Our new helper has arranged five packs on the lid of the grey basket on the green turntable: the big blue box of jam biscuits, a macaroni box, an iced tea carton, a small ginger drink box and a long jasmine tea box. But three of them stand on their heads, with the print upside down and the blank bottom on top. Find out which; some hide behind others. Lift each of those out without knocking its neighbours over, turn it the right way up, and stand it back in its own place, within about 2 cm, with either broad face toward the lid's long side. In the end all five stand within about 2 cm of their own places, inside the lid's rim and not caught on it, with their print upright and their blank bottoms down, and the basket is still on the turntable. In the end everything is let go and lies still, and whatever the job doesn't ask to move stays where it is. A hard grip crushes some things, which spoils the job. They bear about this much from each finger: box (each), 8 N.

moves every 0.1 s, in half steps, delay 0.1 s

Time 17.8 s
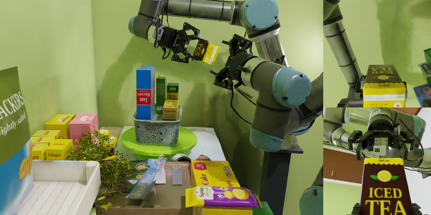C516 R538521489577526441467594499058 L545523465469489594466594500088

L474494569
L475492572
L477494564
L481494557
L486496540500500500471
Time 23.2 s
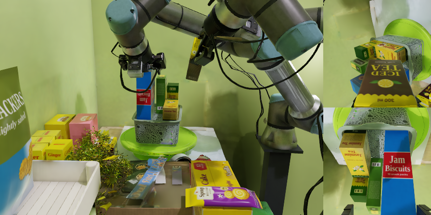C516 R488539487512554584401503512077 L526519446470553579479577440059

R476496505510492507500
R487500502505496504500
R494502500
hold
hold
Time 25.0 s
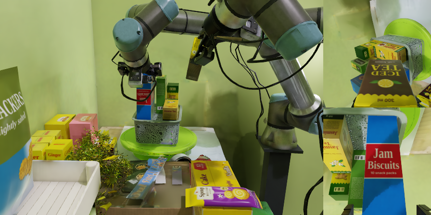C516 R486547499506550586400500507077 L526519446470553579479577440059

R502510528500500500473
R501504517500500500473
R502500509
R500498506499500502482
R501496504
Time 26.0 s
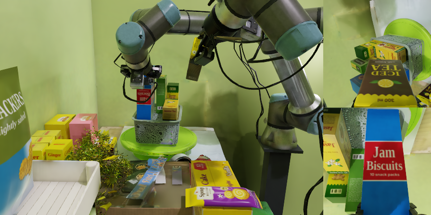C516 R486548503506550586400499507050 L526519446470553579479577440059

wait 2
R501492511492500500500
R502486521484500499500
R505474541470500502500
R506466558460500503500
R508448581445500503500
R508430600432500505500
R504400607427500506500
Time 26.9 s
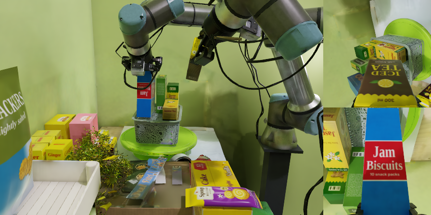C516 R487542511506566575400500508050 L526519446470553579479577440059

R502372609427498506500
R506364573444488519500
R510362538462480531500
R524396497477468550500
R539432468486462563500
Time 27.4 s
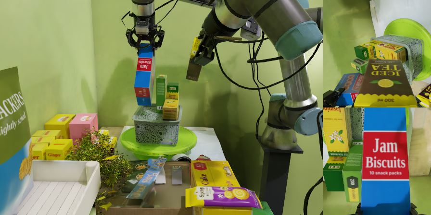C516 R488524523496585552400493504050 L526519446470553579479577440059

R556474443488456571500
R572506425488454578500
R586534413485452579500 L486488504494500498500
R597554403483452580500 L474474509488498499500
R605572395479452579500 L447458532476496497500
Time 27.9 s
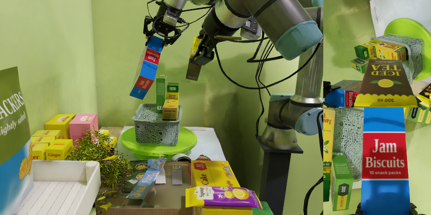C516 R497522513453579540412456484050 L525518446470554579479577439059

R613586391475450578500 L424446555468496497500
R615596390469450576500 L400448592459494496500
R617602390466450575500 L385452623453494497500
R614606396462450574500 L381470651451494496500
R612606401458452571500 L382484670451494496500
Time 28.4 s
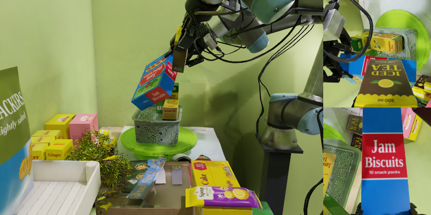C516 R512536497418556513443422474050 L512511458469568566482564425059

R600598415458454567500 L388502684453494497500
R591590424457456560500 L394518692455494497500
R574574440462462551500 L403534697456494495500
R561560455467468542500 L409548698457494496500
R544540471477478529500 L419564699457494496500
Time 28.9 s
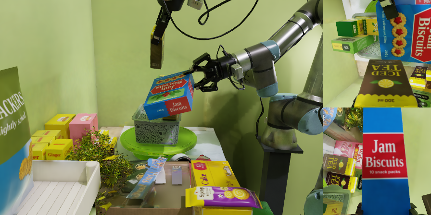C516 R524549486405528485475405484050 L495512486469582547485545412059

R530526482486486519500 L428576698456494495500
R517514490493492508500 L440596693456494495500
R510508495497496503500 L451610688454494495500
R505506497 L470626668454494493500
R502504499 L485636650454494493500
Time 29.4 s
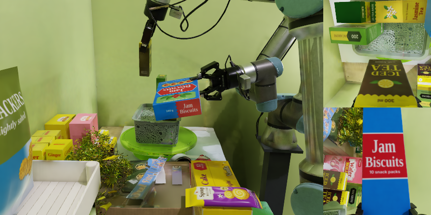C516 R527552484404519478483402488050 L485525515470592526489524404059

R502504499 L501628617460496495500
L512618589466496494500
L513586556476498497500
L509556532484498497500
L506532516490500499500
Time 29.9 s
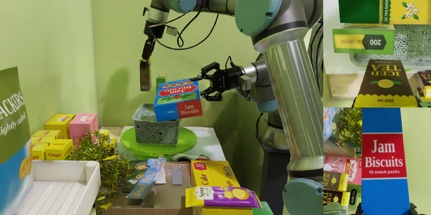C516 R528552484404519478483402488050 L486542529472596509492507401059

L504516507
L501510502
L501506502
hold
hold
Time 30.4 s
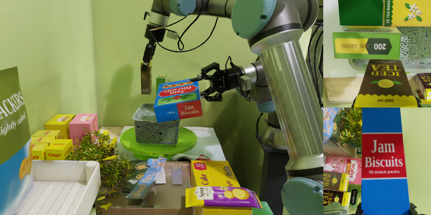C516 R528552483404520478482402488050 L486544531472596507492505400059

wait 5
L500508508
L499520518
L503540534
L506560550
L509576555
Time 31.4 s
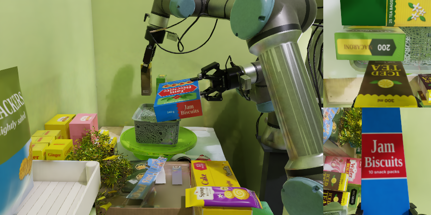C516 R528552484404519478483402488050 L486546533472596507492505400059

L512590553
L509588540
L507584527
L504572516
L502562509
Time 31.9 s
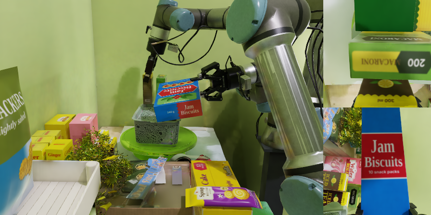C516 R528552483404519478483402488050 L487558540472596507492505400059

L501544504
L501532502
L500520500502500501522
L500512500502500501522
L500508500500500500522
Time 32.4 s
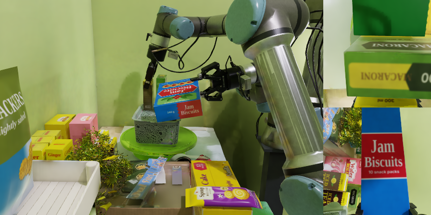C516 R528552483404519478483402488050 L487564540472596507492505400059

L501502498500500500522
L501500498500500500510
hold
hold
hold
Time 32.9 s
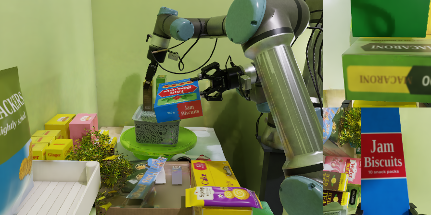C516 R528552483404519478483402488050 L487564540472596507492505400081

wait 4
L504484499
L509468498
L518438495
L527414493
L535394473515496504500
L539382451529494508500
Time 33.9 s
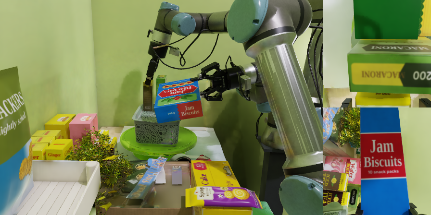C516 R528552483404519478483402488050 L490557539472596508492505400081

L544378415544490515500
L549380383555486518500
L549386354561484520500
L550392335563484518500
L550400323563484518500
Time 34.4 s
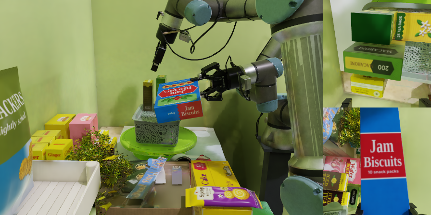C516 R528552483404519478483402488050 L496538524463588529496530405081

L550406315561486518500
R494494505496496505500 L547410310560486517500
R489490509491494508500 L546414307557486519500
R471470521485486516500 L546418305559484519500
R456452531477482520500 L544422305559484519500
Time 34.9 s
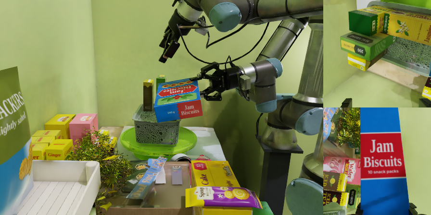C516 R527551484404517476485402490050 L503524496452571551499558418081

R433420543471476527500 L543426302561484518500
R415394555466474530500 L541428302565484519500
R402370559463472533500 L538432307569482520500
R394356563461470532500 L536436313574482524500
R402362557462470531500 L529450344574482524500
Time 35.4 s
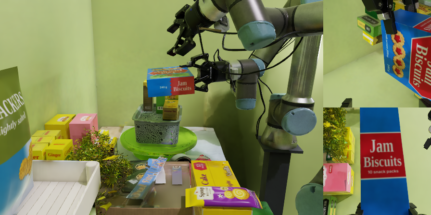C516 R515537491407498463500400506050 L509512467441546567498582442081

R411372549463472527500 L520462373572482523500
R431398536469476522500 L513478412563484520500
R449420525474480517500 L506490443553486518500
R466448515482486511500 L503496468536492513500
R481468509490490507500 L501502484523494507500
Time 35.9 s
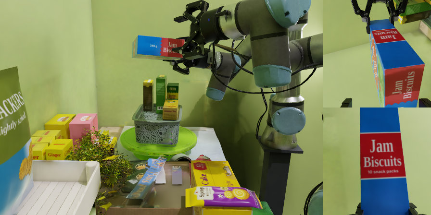C516 R503520497414479454510403524050 L511508452432515572492596472081

R490484505494494505500 L500502492512498503500
R495492503 L499504496
R498496501
hold
hold
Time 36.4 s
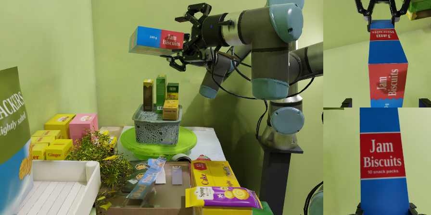C516 R502518498415477452512404526050 L511508450431510572491597477081

hold
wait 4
L491504510502498499500
L482508520507498498500
L461510541507498498500
L444512557506498500500
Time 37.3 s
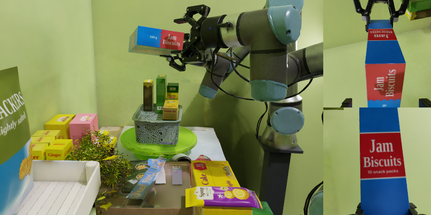C516 R502518498416477452512404526050 L509509452431510571492597478081

L435510565
L435508565
L443506558
L450504550
L465502536500500500470
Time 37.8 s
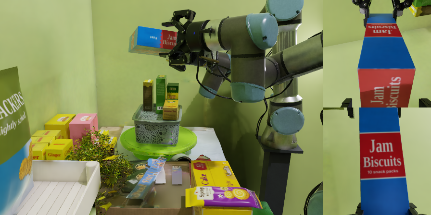C516 R502518498415477452512404526050 L500511461430509571492598479081

L476500524500500500470
L488498513500500500470
L494498507
L497498503502500501483
hold
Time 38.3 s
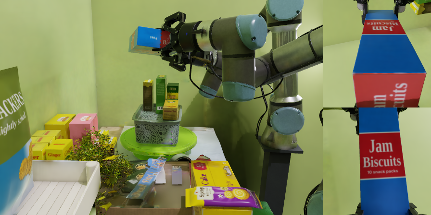C516 R502518498415477452512404526051 L498511464430510571492597479051

hold
hold
hold
hold
hold
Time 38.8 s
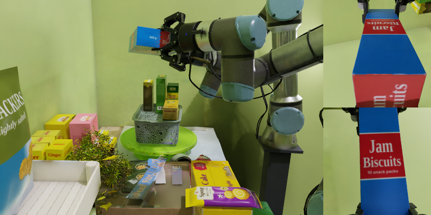C516 R502518498415477452512404526051 L497511464430509571492598480051

R501500498500500500534
R501500498500500500534
R501500498500500500534
R500500500500500500534
R499500502500500500526
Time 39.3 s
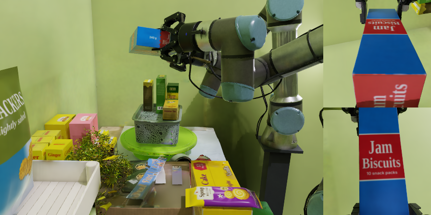C516 R502518497416476452512404526073 L498511464430509571492598480051

R499500502500500500511
hold
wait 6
R518506509
R536510521
R566522538493504494500
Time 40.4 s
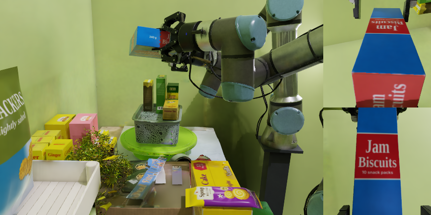C516 R503518498416476452512404526085 L498511464430509571492598480051

R591530553488506490500
R591542560473514480500 L504498507494508498500
R583550559457522469500 L506496514488514499500
R564558558445528461500 L510490530478526498500
R548564556436532456500 L512486543470538497500
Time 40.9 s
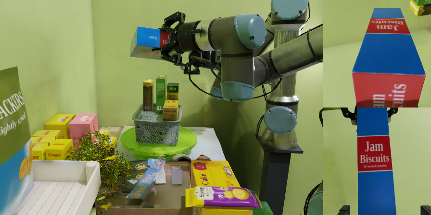C516 R515524506411479460505407538085 L498511465433512573492597477051

R534572556430534453500 L516482559461550497500
R524578555429536450500 L519480572455560497500
R518584553429536450500 L518480582449566502500
R513588554429536450500 L518480589447570503500
R513590556429536450500 L515482590445572509500
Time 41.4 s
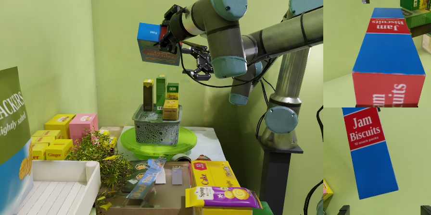C516 R519534515402492483494427568085 L500509475455530584483590459051

R512592558430536448500 L513482591446572513500
R516592561430536448500 L510484586447572518500
R517594563430536448500 L507488583448572520500
R525592566428538448500 L503492576449574525500
R530588567427538450500 L501494569450574527500
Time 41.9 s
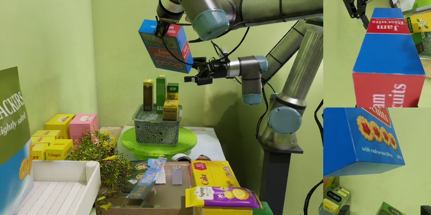C516 R521547524401516499493459591085 L501507488484553583459573446051

R536580569433536451500 L497498553456570531500
R541572566436534454500 L496500543459566532500
R540558557447528462500 L494504527469556528500
R538546547455522468500 L495504517474548524500
R528530531469516478500 L495504509482532518500
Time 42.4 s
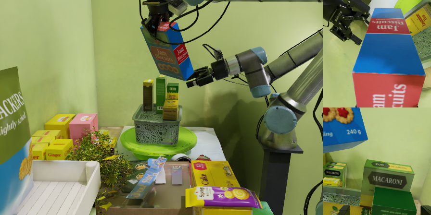C516 R526558534408540507504492600085 L501507495501568573431553451051

R519518520481510488500 L496504505488522511500
R512510510490506493500 L499502504494512507500
R505506506495502496500 L499502502497506503500
R503504503
R502502501
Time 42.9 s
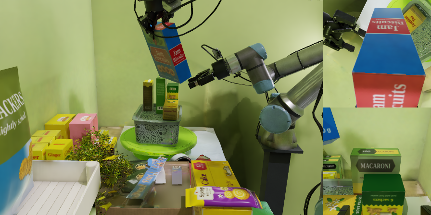C516 R528560536411545507508500600085 L500507496504572569425548455051

hold
hold
hold
hold
hold
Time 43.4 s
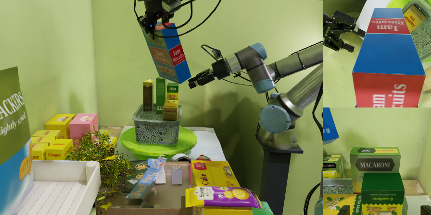C516 R528560536411546507508500600085 L500507496504572569424547455051

R485506500
R473512500
R449526504
R427538506
R421540506
R421542506
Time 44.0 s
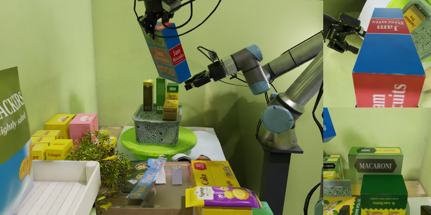C516 R522563536411545507508500600085 L500507496504572569424547455051

R432536505
R441532504
R460522503500502500477
R472514502500502500477
R485508502500502500477
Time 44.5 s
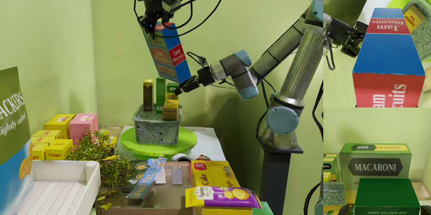C516 R513568537411545507508500600085 L500507496504572569424548455051

R491504502
R496502501500500500486
hold
hold
hold
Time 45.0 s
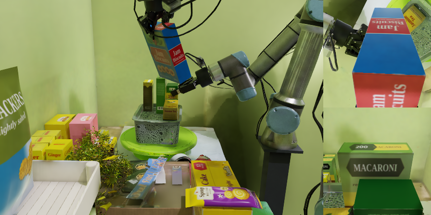C516 R512569537411545508508500600062 L500507496504572569424548455051

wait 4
R502484501
R502468501
R512436503 L490504497497506503500
R521408506 L479508494496512505500
R533386508485506502500 L458520494492524514500
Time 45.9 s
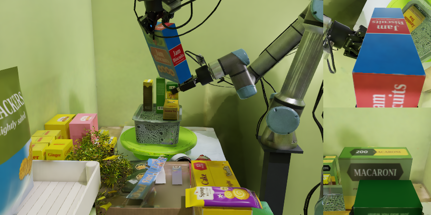C516 R513564537411546507508500600062 L500507496504572569424547456051

R545374509470510502500 L438534497488534519500
R540372505449518504500 L421552514483548528500
R535374500432522503500 L408570529481558536500
R524380497421526506500 L413582554481566542500
R514386494414528508500 L422590573483570545500
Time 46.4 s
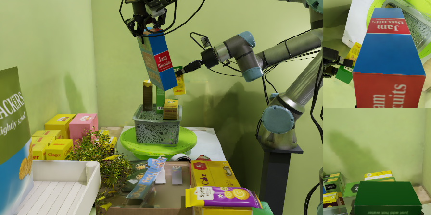C516 R518546538411546504515522596062 L490514497509578562410533471051

R508402494416528511500 L449584581485568544500
R503418497419526514500 L473576584488564542500
R500440500434522512500 L496560572492552535500
R499458502445518511500 L510544559495542530500
R499472502464512508500 L511528541498528520500
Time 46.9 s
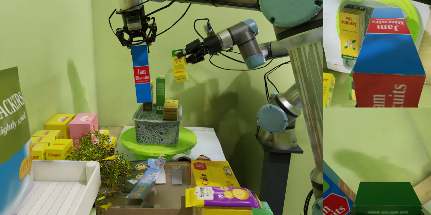C516 R519533538409541498524559577062 L485525508510584553401511501051

R499484502477508506500 L509518526499518512500
R499490502489504503500 L504514514498510506500
R500494500493502502500 L502508507
L501506504
L499504502
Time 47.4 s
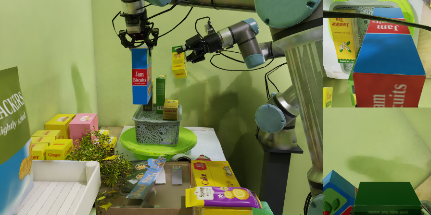C516 R518531538408539497525566570062 L486527511510585552401506508051

hold
hold
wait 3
L506514508502498501500
L513528514
L520556525
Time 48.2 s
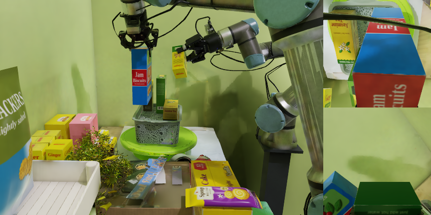C516 R519531538408538497525567570062 L486528512510585552401506508051

L526576533
L523586528
L517590522
L511578512
L507568506
